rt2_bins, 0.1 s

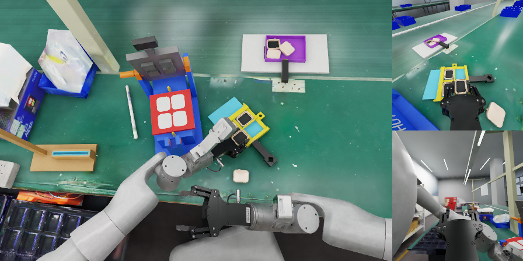R 218 4 292, 30 82 49, 94 -35 0, 56. L 404 -178 36, 29 -82 -50, -94 -33 0, 37. Camera 142 -60 857, 37 0 -93, -31 -94 -12

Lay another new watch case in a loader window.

0 128 128 128 128 128 128 50 128 128 127 128 128 128 169
